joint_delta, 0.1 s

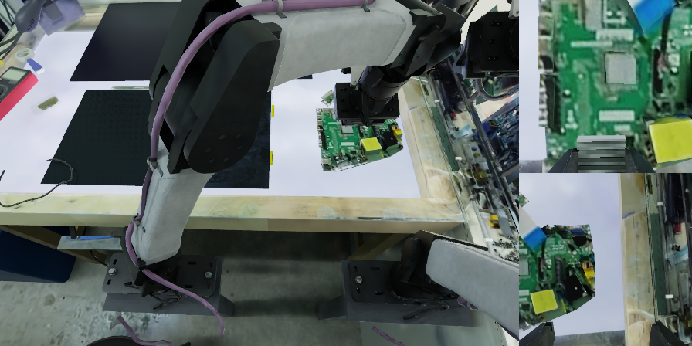R joints -14 63 72 -64 -4 -11, 264 -274 267, 57 -7 -82, -5 -100 5, 45. L joints -56 122 107 -64 -15 -57, 287 -135 115, 30 0 -95, 3 -100 1, 21. Camera -77 18 549, 49 5 -87, 4 -100 -4

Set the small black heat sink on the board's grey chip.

R500494503481457497501 L504515510530468501479
